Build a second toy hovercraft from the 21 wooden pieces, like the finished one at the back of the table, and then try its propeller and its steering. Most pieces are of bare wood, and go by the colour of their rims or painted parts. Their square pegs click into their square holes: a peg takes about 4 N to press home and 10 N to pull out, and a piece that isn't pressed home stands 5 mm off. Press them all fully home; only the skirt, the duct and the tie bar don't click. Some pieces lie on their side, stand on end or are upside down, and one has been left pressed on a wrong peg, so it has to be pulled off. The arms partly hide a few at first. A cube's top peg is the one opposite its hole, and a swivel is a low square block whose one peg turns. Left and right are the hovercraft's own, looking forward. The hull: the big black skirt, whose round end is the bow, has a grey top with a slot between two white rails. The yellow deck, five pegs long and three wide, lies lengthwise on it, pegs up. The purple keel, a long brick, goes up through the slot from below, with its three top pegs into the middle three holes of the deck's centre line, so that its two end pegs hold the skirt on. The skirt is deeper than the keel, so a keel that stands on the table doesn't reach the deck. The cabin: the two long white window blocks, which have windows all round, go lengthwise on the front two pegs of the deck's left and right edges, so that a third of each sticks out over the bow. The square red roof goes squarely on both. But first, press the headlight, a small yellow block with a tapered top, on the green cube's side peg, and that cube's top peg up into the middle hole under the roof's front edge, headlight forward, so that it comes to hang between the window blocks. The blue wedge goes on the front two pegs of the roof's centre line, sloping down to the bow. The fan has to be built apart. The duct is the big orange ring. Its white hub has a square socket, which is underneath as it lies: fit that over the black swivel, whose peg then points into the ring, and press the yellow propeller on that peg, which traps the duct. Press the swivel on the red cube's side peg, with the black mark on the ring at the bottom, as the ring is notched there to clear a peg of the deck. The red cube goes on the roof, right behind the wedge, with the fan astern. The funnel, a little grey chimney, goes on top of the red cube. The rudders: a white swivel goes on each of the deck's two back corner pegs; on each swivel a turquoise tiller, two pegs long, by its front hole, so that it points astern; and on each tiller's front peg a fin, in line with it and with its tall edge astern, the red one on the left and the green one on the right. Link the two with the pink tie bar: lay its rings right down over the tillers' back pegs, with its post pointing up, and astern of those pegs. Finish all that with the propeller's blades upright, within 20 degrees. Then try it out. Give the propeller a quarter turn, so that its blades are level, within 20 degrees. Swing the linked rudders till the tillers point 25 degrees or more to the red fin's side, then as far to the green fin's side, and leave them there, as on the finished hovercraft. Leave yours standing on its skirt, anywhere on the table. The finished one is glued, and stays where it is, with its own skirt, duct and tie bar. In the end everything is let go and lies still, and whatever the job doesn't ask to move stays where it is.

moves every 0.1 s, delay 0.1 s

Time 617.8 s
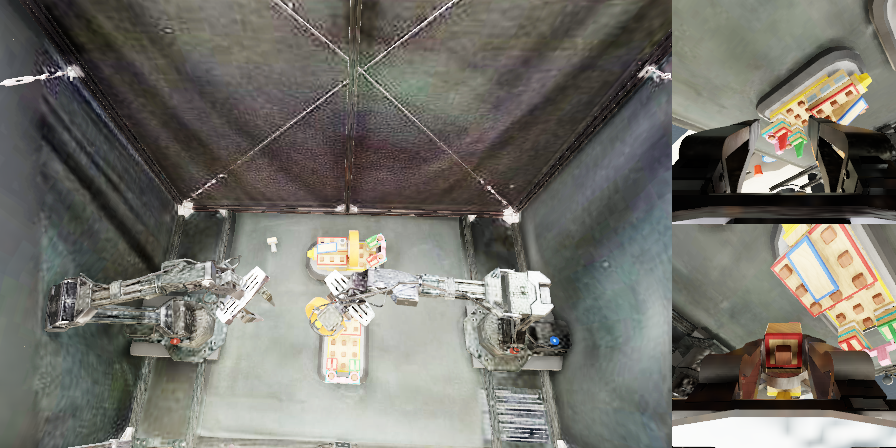C564 R498753309463593492571523434030 L453750306540590486431520431041

R503508488507481489490 L474511495509519508500
R504507488507480489490 L474510496509519508500
R505506488506480489490 L473510497509519509500
R505505488505481490490 L473509499509519509500
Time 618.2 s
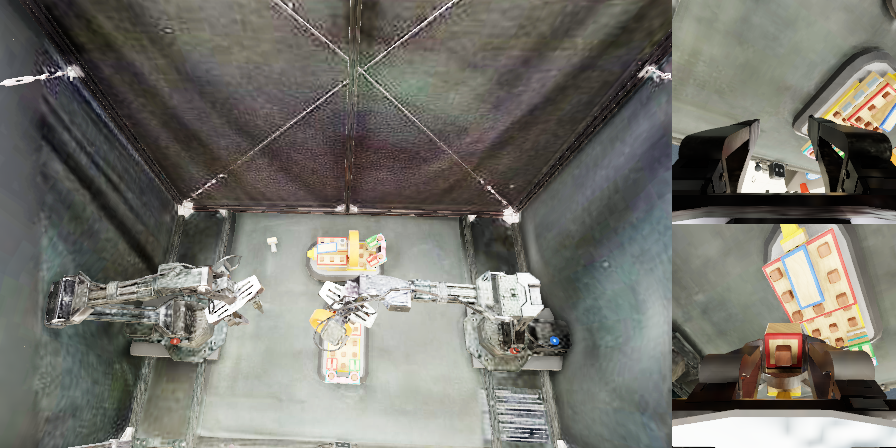C564 R501754305477597494587518455030 L444754304528595488415519451041

R506505489505481489490 L473509500508518509500
R506507489505481489490 L473509501508518509500
R506510489505480489490 L473508502508519509500
R506517489505481489490 L473507504508519509500
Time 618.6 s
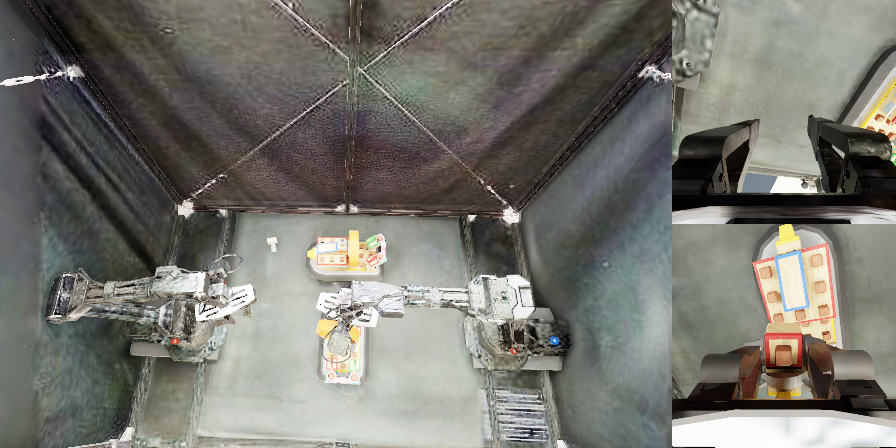C564 R504756302489599496597510478030 L434756303516598491404513474041

R506524490504482489490 L473507505508519509500
R504520492502488492490 L482504504505512506500
R501519494501495496490 L487503504504508505500
R500520497 L490502504503507504500
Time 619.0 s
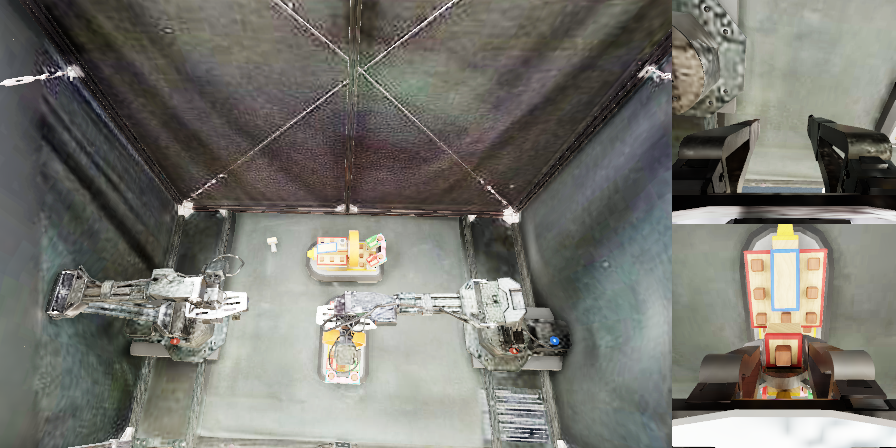C564 R505761301497600499600503493030 L427758304508600495401507491041

R501523497 L491502504503507504500
R502523497 L492502503503505504500
R502520497 L493502503503504503500
R502518497 L494502503502504503500
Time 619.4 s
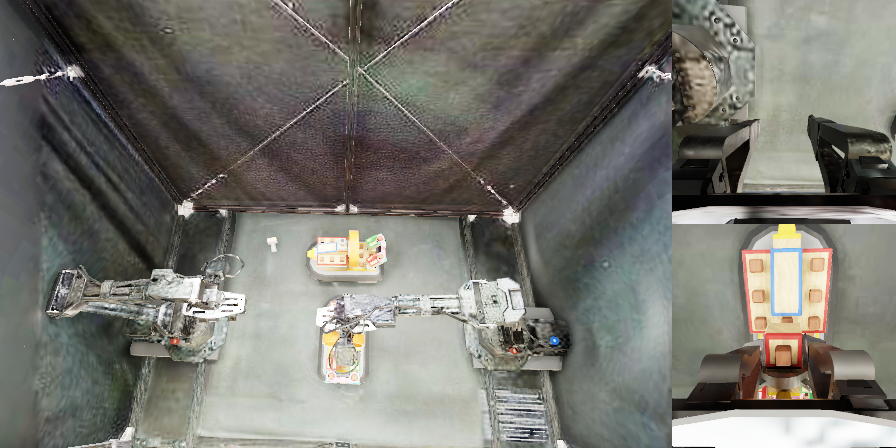C564 R505766301497600499600503493030 L425758304504600497400504498041

R502517497 L495502503502504503500
R502517497 L495501503502503502500
R502514497 L496501503502502502500
R502512498 L497501502
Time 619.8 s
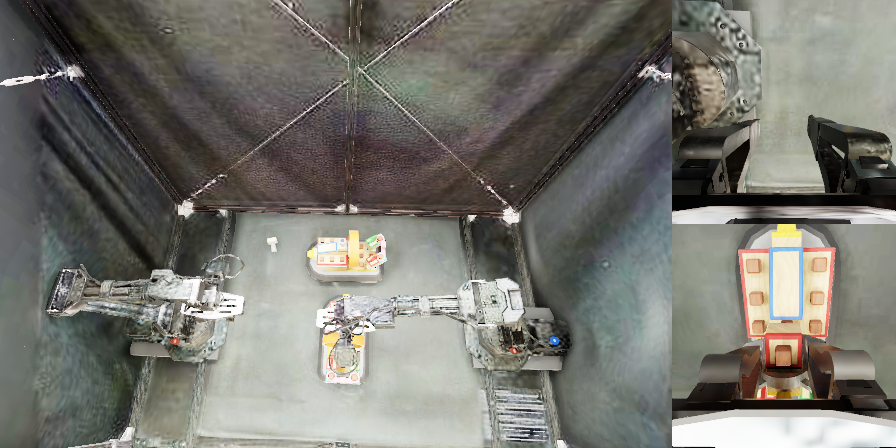C564 R505768301497600499600503493030 L423758304502600498400502502041

R501509499 L499501502
R502509499 L499501502
R502508500
R502507500 L500501502
R502508500
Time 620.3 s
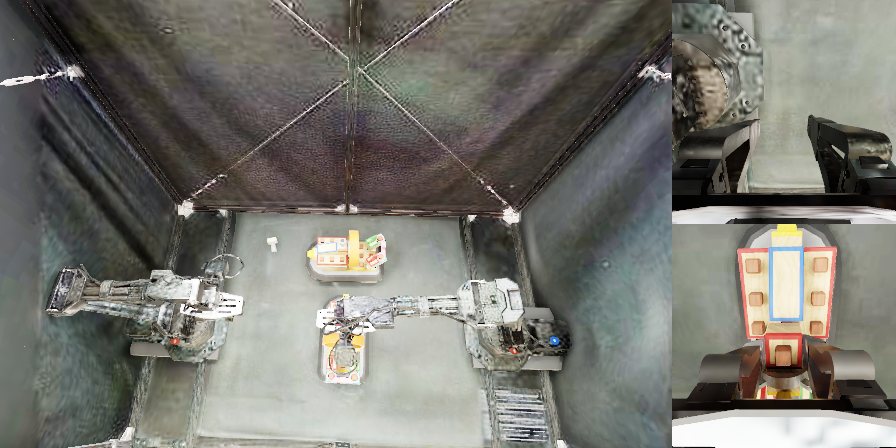C564 R505769301497600499600503493030 L423758305501600499400501503041

R502508500
R502507500
R502506500
R502504500
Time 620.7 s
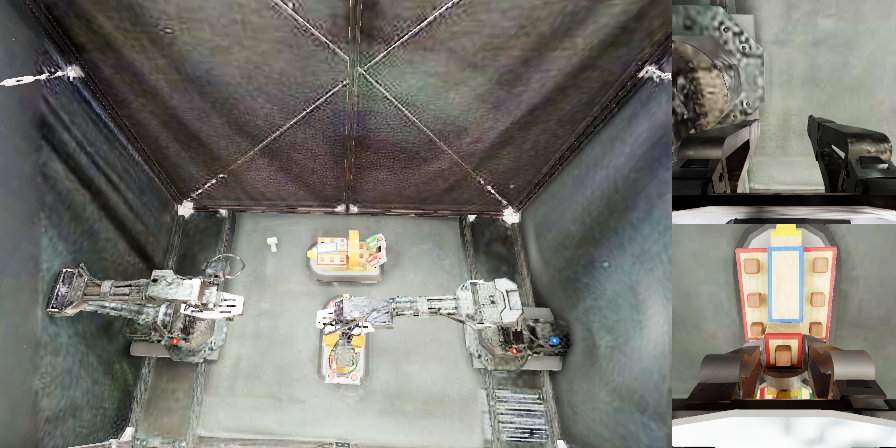C564 R505770301498600499600502493030 L423759305501600499400501503041

R501502500
hold
hold
hold
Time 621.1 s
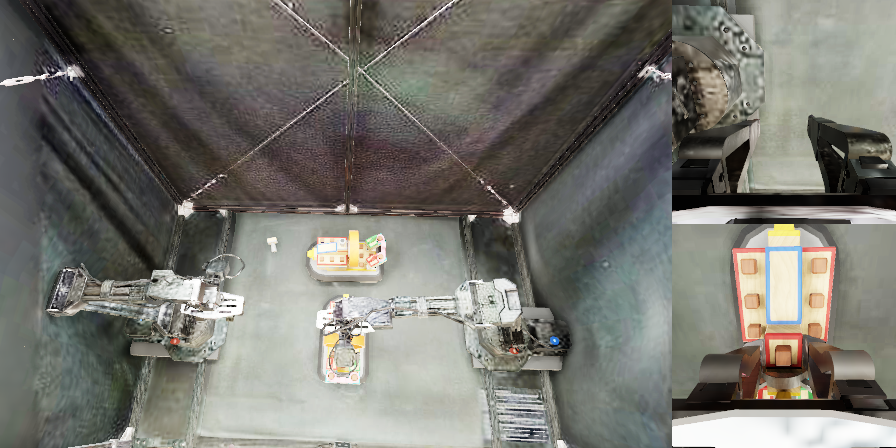C564 R506771301499600500600501494030 L423759305501600499400501503041

hold
hold
hold
hold
hold
R501500501
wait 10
R500499501
R500499502
hold
hold
hold
hold
hold
R500499501
hold
R499499501
hold
hold
hold
hold
R499498500
hold
R499501501
R499502500500499500490
R500504501
R500505500500500499490
R500507500
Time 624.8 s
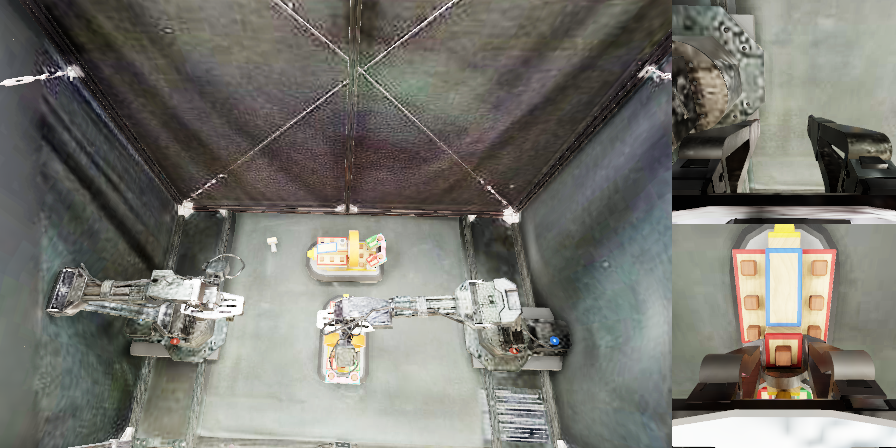C564 R505771301499600500600501494030 L423759305501600499400501503041

R501508500500500497490
R501508500
R500507500
R499506500
R499505500
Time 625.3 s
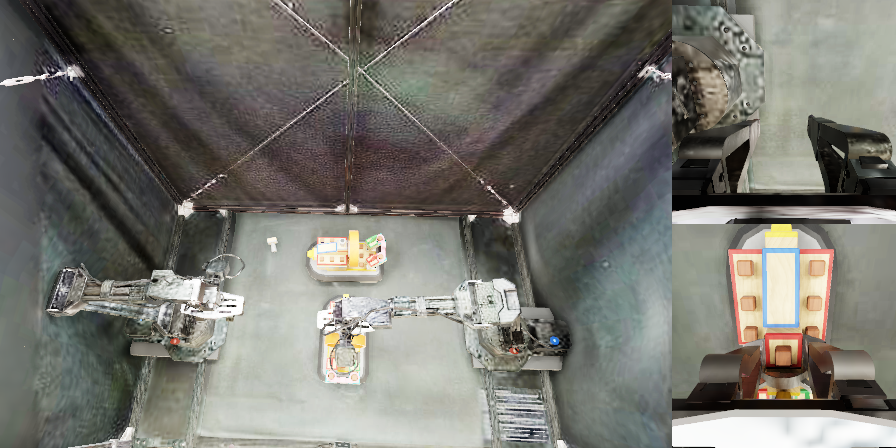C564 R506772301501600500600499494030 L423759305501600499400501503041

R498505500
R499504501
R499504500
R501504500
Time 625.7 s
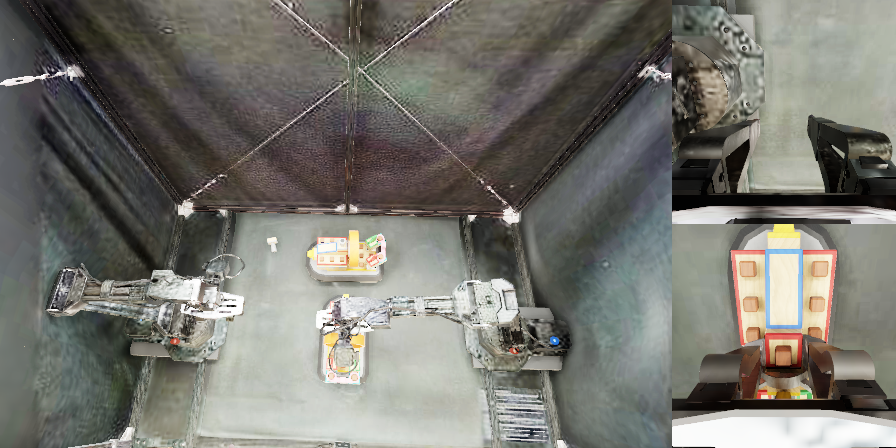C564 R505773301501600500600499494030 L423759305501600499400501503041

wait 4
R501502500
R500504500
R500507500
R501511500
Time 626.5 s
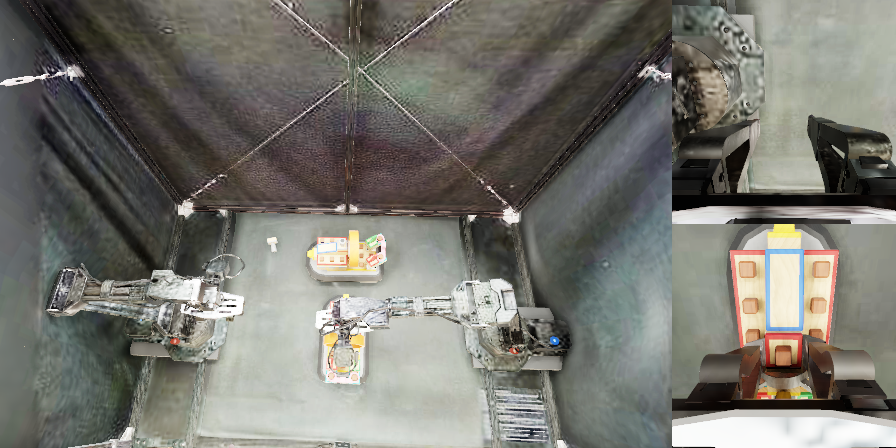C564 R505774301501600500600499494030 L423759305501600499400501503041

R502512500500500499490
R503514500500500497490
R503514500500500497490
R504518500500500496490
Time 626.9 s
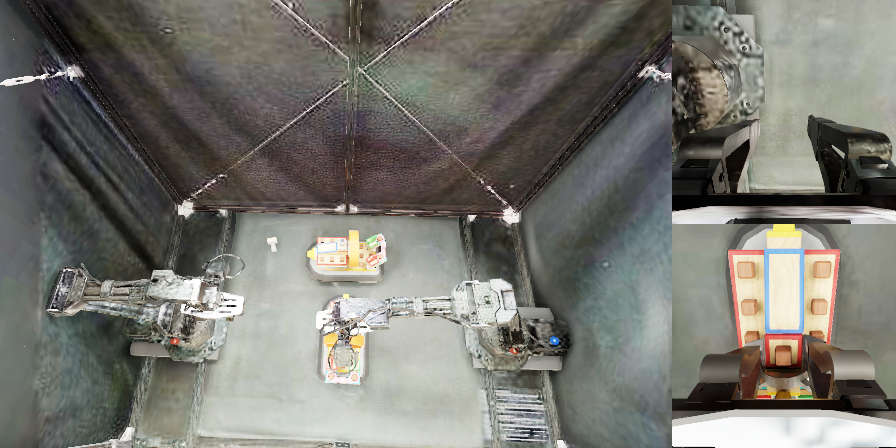C564 R505775301501600500600499494030 L423759305501600499400501503041

R505517500500500496490
R504515500500500496490
R502512500500500498490
R502508500
R501504500500500499490
R500502500500500500490
R500502500
R500503500
R501503500
R500503500
R501503500
R500503500
R500503500
R501502500
R501503500
R501501500500500500516
R501499500500500500516
R500499500500500500514
hold
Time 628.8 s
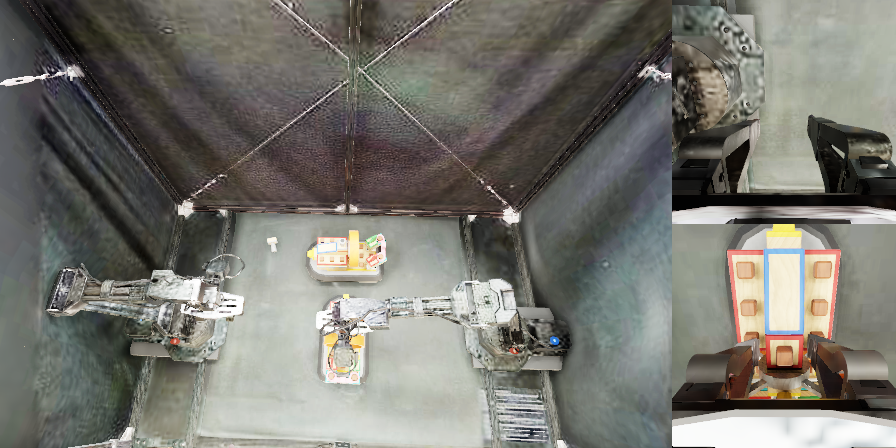C564 R505775301501600500600499494045 L423759305501600499400501503041

hold
hold
R501485500 L512496506498499503512
R502471500500502500500 L525491511495497506512
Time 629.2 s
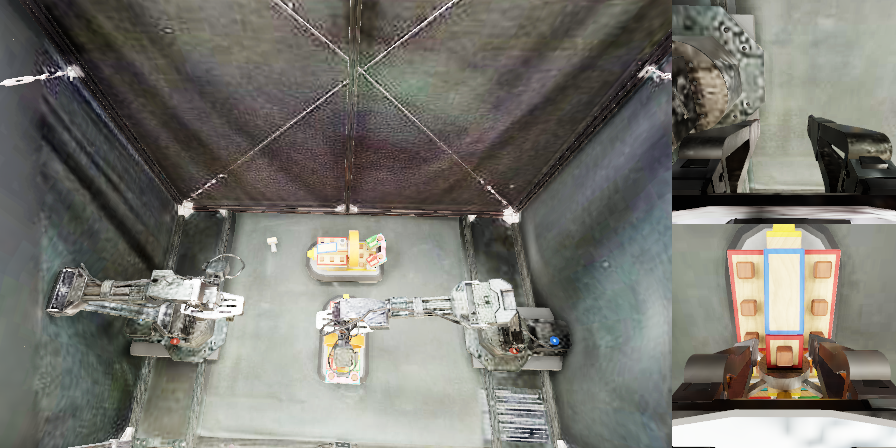C564 R506775301502600500600498494045 L424759305499600499400499504045

R500463500 L531489515494495507507
R503467500500507502500 L533491520493495506500
R507473500500511503500 L533492523492496505500
R509476500500514503500 L534493527491495504500
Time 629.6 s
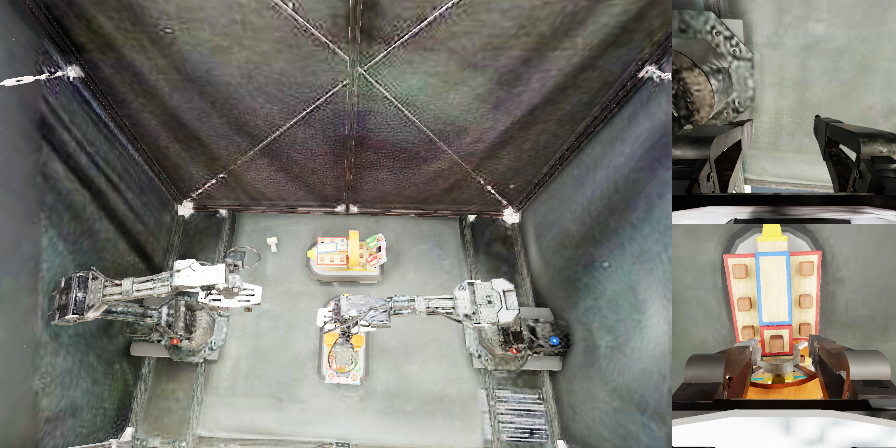C564 R508767301504600499599496487045 L434756312490599490401490500052

R508482500500510502500 L524495520494496502500
R510486500500510501500 L521497523494496501500
R512487500501512501500 L522498527493496500500
R513485501501514502500 L525499534491495501500
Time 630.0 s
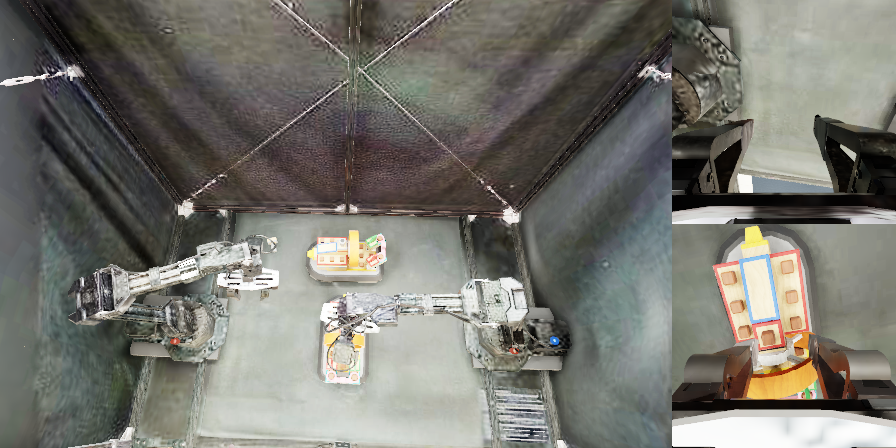C564 R511763301503600499596497473045 L442756320487597481401486497052

R510488501500510501500 L518498526494496500500
R510488501500510501500 L515501527494496499500
R512489501500512501500 L516502531494496498500
R514488500500514501500 L517504538492495498500
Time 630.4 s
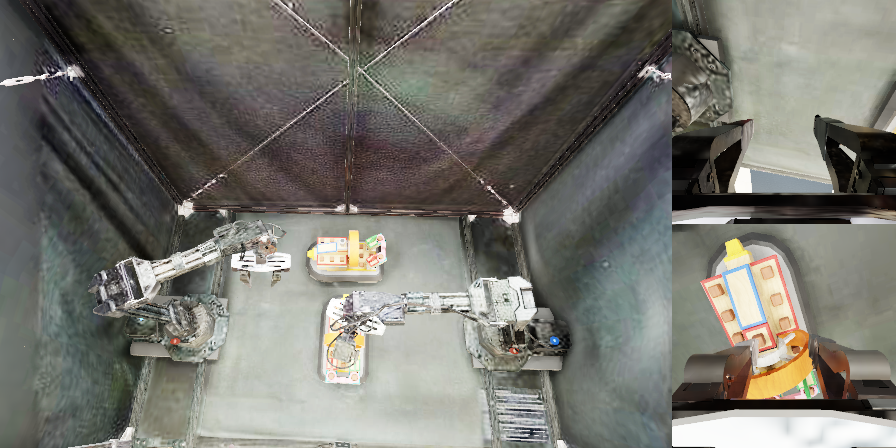C564 R514761302503600499591497460045 L448758330486595471401484495052

R511490500500510501500 L512501529495496498500
R511490500500510501500 L509502529495496497500
R512489501500512501500 L509504533494496496500
R515488501501514501500 L509506540493495496500
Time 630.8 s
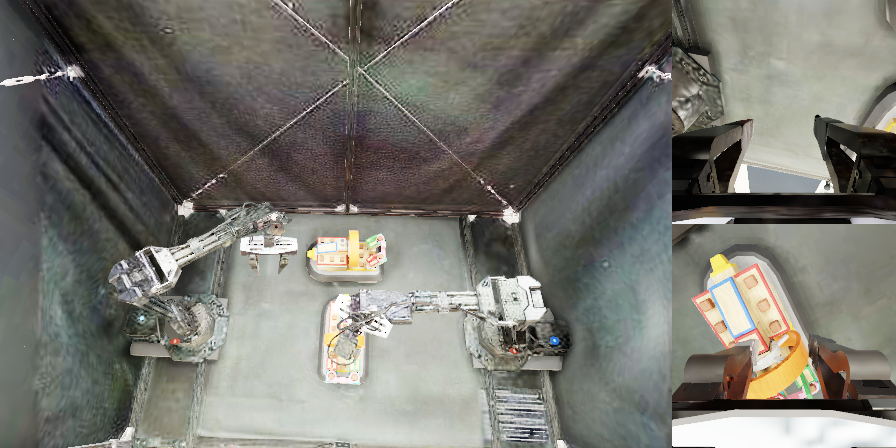C564 R518759302503600499585497447045 L451761340488592463401484493052

R511490501501510502500 L505503530495496497500
R511492501500510501500 L503503530496496496500
R512492500500511501500 L502505532495496495500
R514490500500514501500 L502508539495495495500
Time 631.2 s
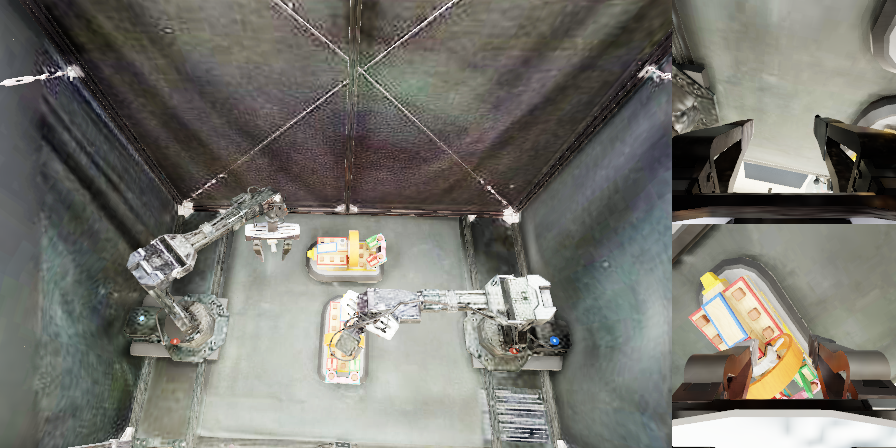C564 R522757302502600499577498436045 L452765351492589455401486490052

R511492500500510501500 L500504531497496496500
R511492500500510501500 L498505530497496495500
R513492500500512501500 L497506532496496494500
R514492500501514501500 L495509537495495494500
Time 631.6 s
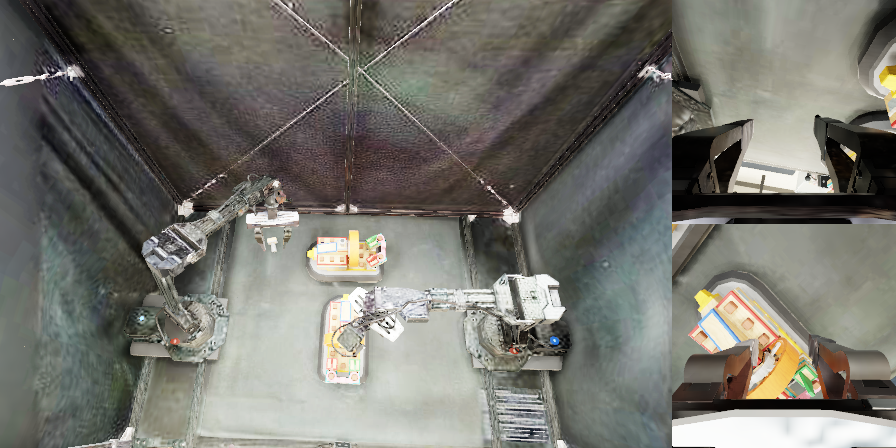C564 R526755302502600499567498426045 L451770362497586449402489487052

R511493500500510501500 L495504530497496495500
R511494500500510501500 L494505528498496494500
R513494501500512501500 L492507530497496493500
R515494501500514500500 L490510535497495493500
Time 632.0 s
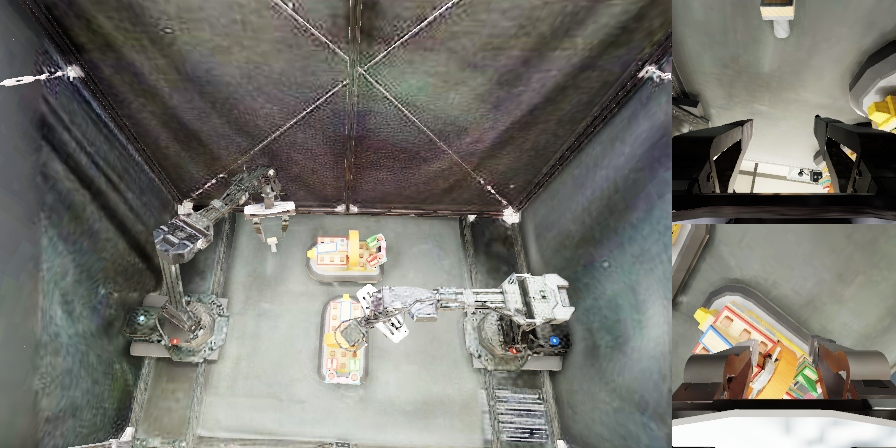C564 R530753302502600499556498417045 L449776372503583444402492484052

R511495500500510500500 L491505528498495494500
R511495500500510500500 L492509524499496495500
R513495500500512501500 L492516522499497494500
R515494500501514501500 L491523524499497494500
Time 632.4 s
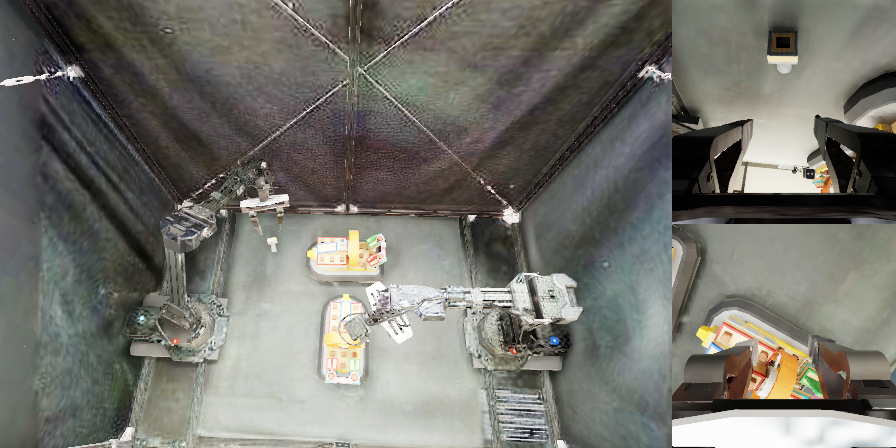C564 R534752302502600499544498410045 L445783380509579440402496480052

R511496501501510501500 L492513520501496495500
R512496500500511501500 L497516510502497497500
R515496500500515500500 L501522501503499497500
R514496500500514500500 L503522497502500498500
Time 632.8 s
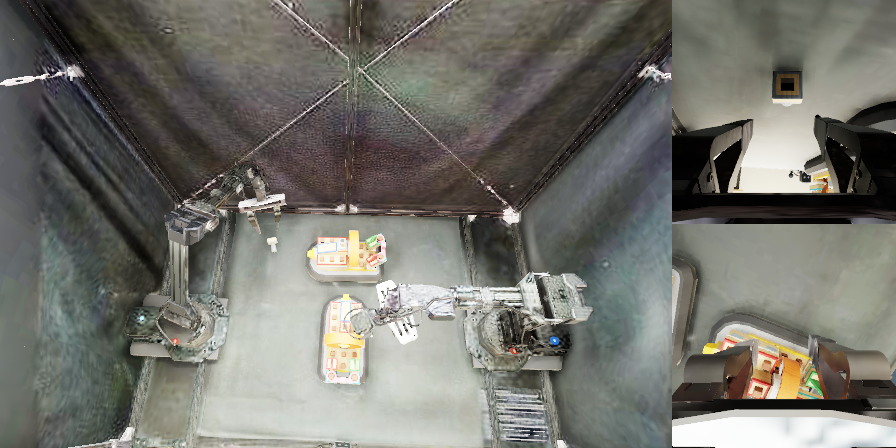C564 R538751302501600499529498404045 L442793384513579440403499477052

R517496500501516500500 L502510497
R520497500501519500500 L502499498
R523496500501522500500 L503494499
R523497499500522500500 L503492499
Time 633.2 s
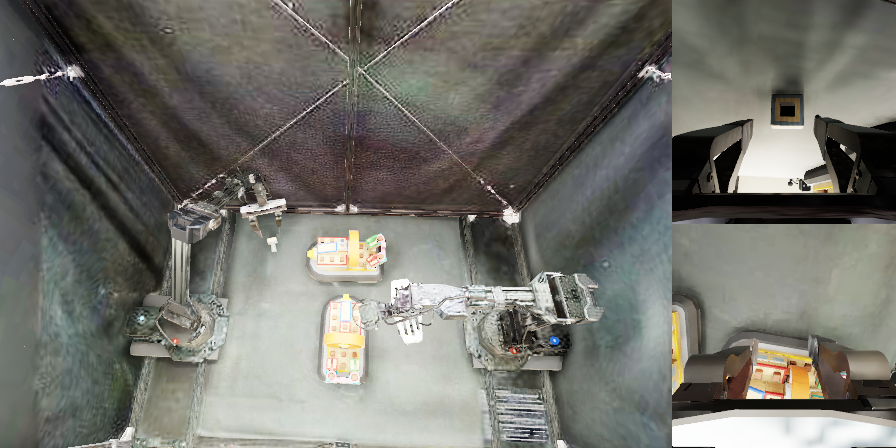C564 R545750302501600499507499400045 L442797383513579440403498476052

R523498500500522500500 L502492500
R524500500500522500500 L502493500
R524500500501522500500 L502493501
R523501500501522500500 L501495501
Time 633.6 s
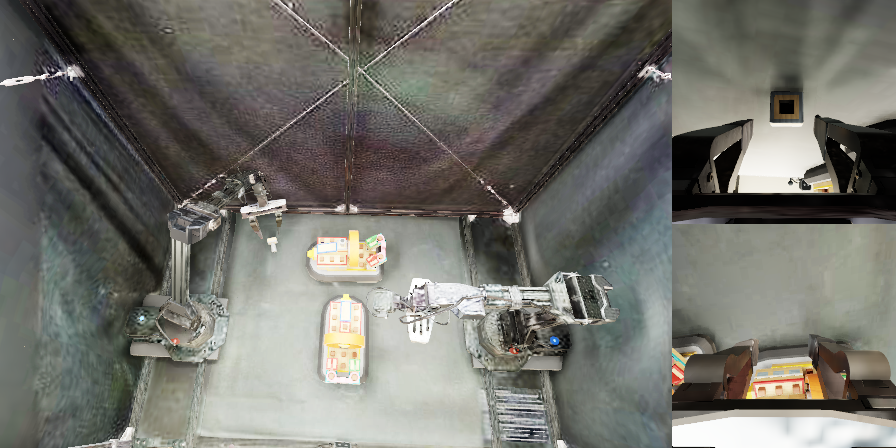C564 R553749302500600498479498402045 L443796383514579440403499477052

R523502500501522499500 L500497501
R523502500500522499500
R522504500500522499500
R522504500501522499500
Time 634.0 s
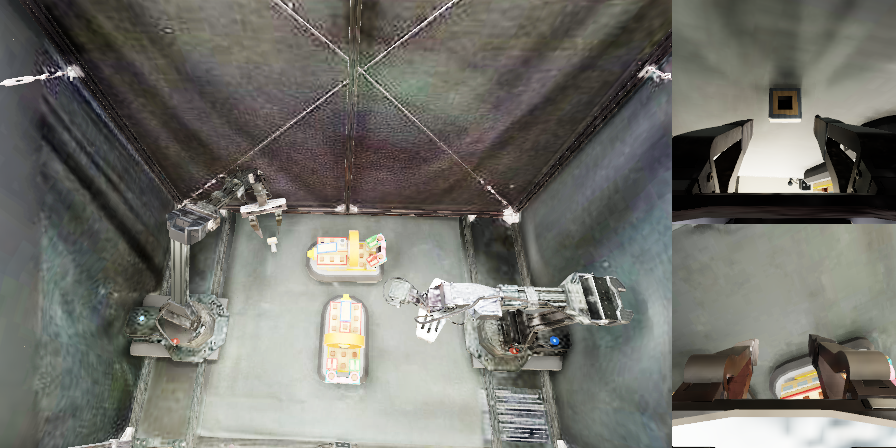C564 R561749302500600498453498412045 L443796383514579441403500477052

R522505500501523499500
R522506500501522499500
R522507500501522499500
R522508500501522499500
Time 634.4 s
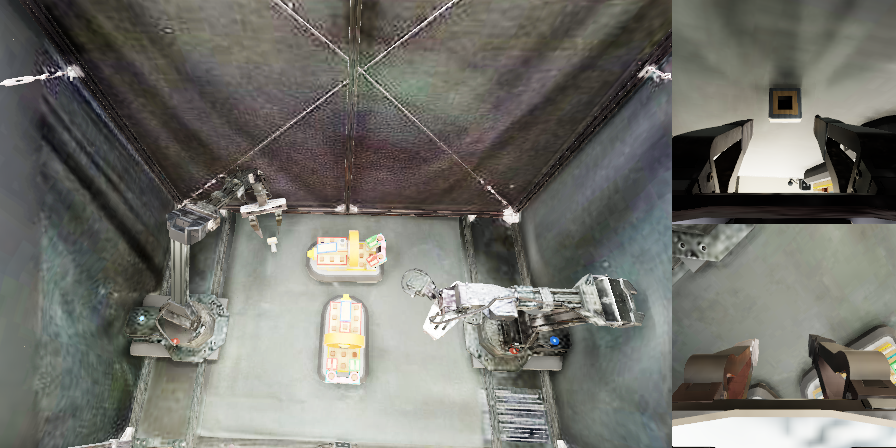C564 R569750301499600498430498429045 L443796383514579441403500477052

R522508500501522499500
R521508500500522499500
R521510500500522498500
R521510501501522498500
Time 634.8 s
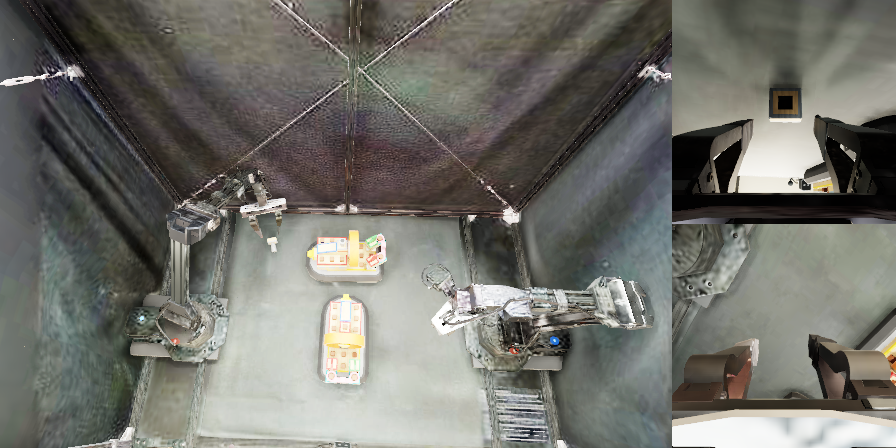C564 R577752301498600498413497451045 L443796383514579440403500477052

R521511500501522498500
R520511501501522498500
R518512500500520498500
R516511501500518498500
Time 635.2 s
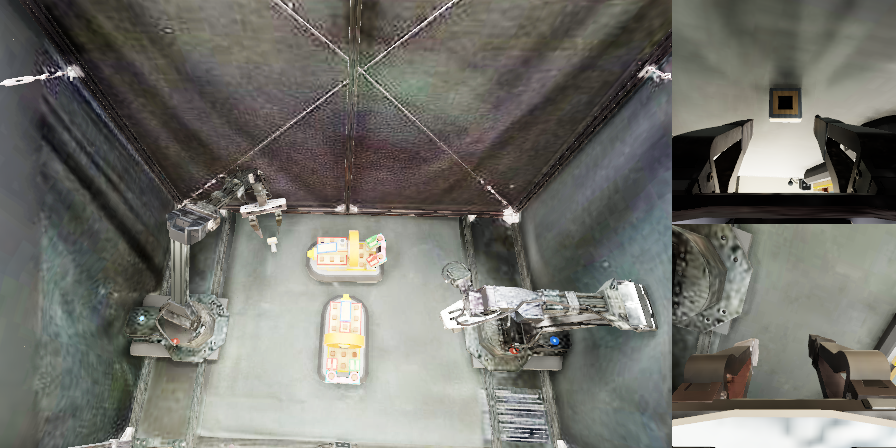C564 R584755300498600499403497476045 L443796383514579440403500477052

R513510501501515498500
R508508502501509498500
R507507501501507497500
R507507501501507497500
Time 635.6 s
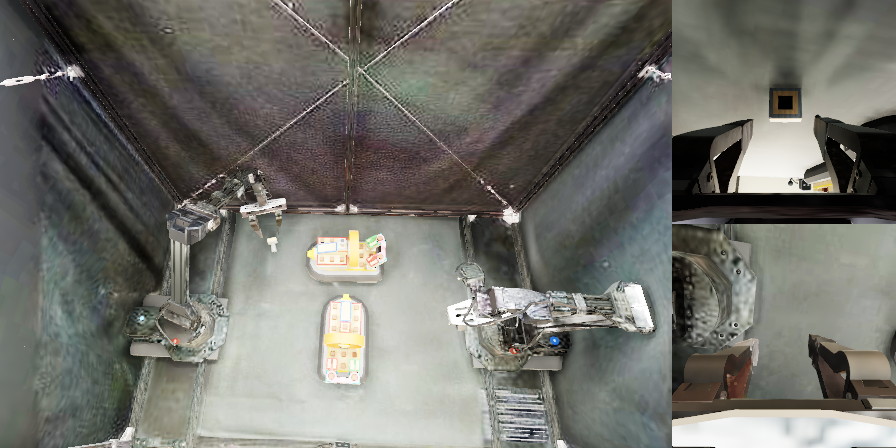C564 R587756300497600499401497490045 L443796383514579440403500477052

R507507501501509498500
R507507501501508498500
R507508501500508498500
R505507501500505497500
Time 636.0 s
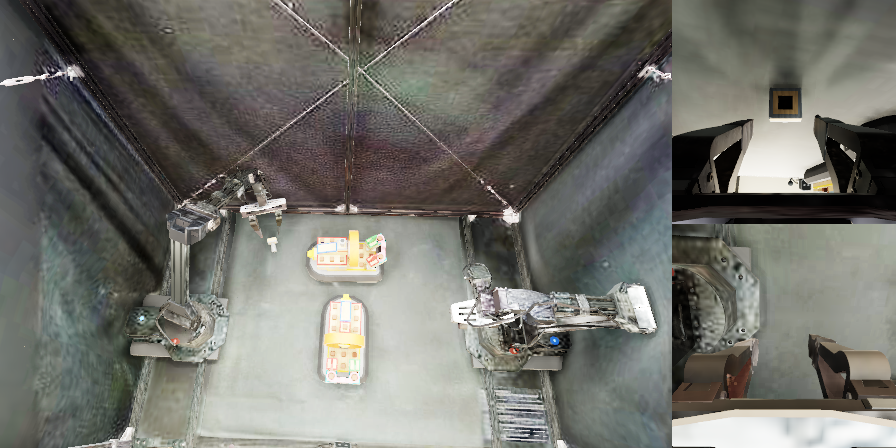C564 R590758300497600499400497501045 L443796383514579440403500477052

R503505502501503497500
R501504502
R500503502
R500503502
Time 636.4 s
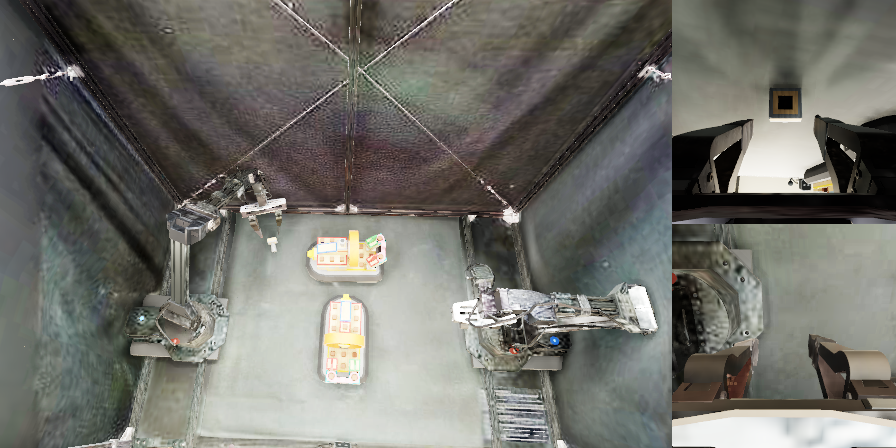C564 R590758300497600499400497503045 L443796383514579440403500477052

R500503502
R501503502
R500502500
hold
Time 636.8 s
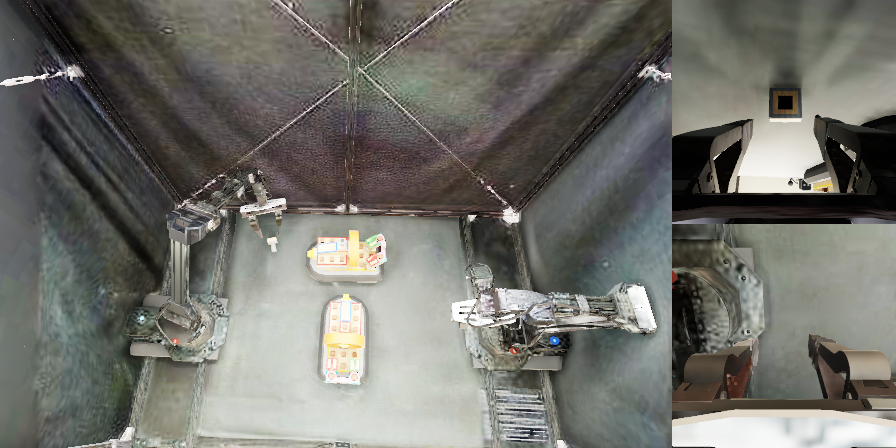C564 R591759301499600499400499504045 L443796383514579440403500477052

hold
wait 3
L501502499501501499500
L501505498501503499500
L500508497
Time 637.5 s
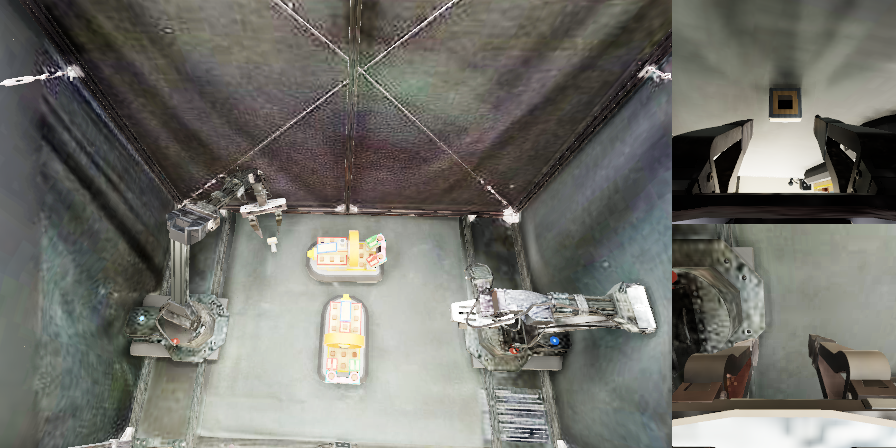C564 R590759301499600500400499504045 L443796383514580441403501478052

L500509495
L500511493
L501512493
L501513492
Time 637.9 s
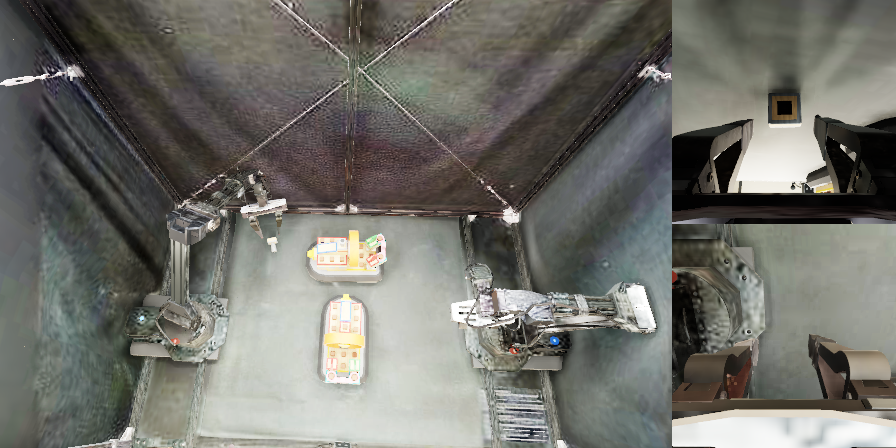C564 R591759300499600500400499504045 L443797383514580442402502478052

L501513492
L501514492
L500515492497501501500
L500513493497501501500
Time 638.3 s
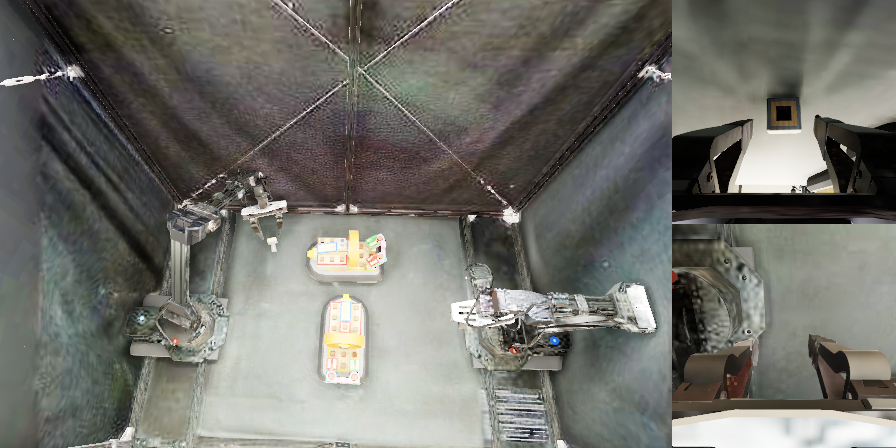C564 R591759300499600500400499504045 L443799383514581443402502479052

L500511492497501501500
L500510492497501501500
L499510493497501501500
L500509494497501501500
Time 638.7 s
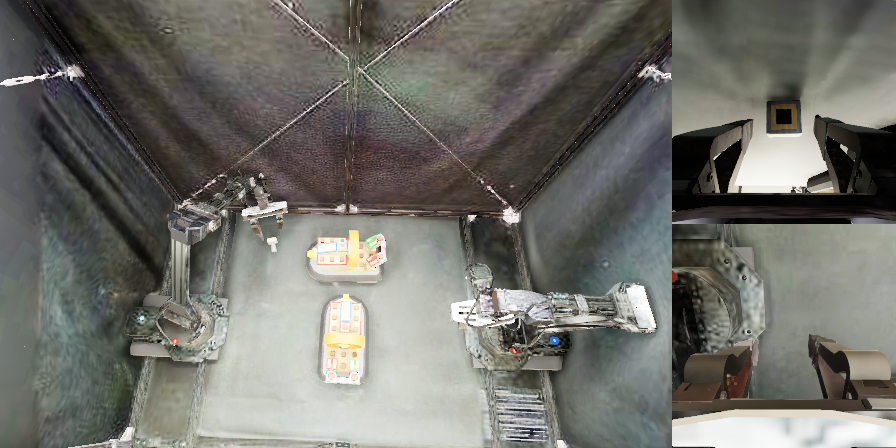C564 R591759300499600500400499504045 L443800382514581443402502479052

L500509493497501501500
L500507495
L500504497
L500503498
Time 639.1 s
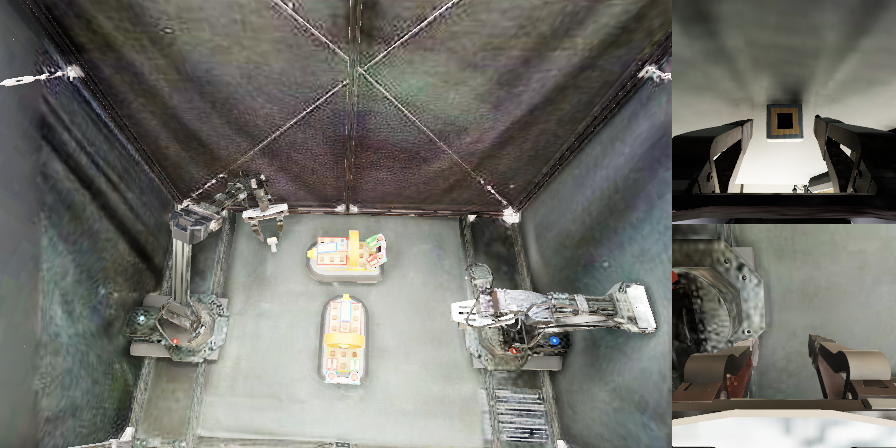C564 R591759300499600500400499504045 L443802381513579441402501479052

hold
hold
L500500500500500500460
L499500500500500500460
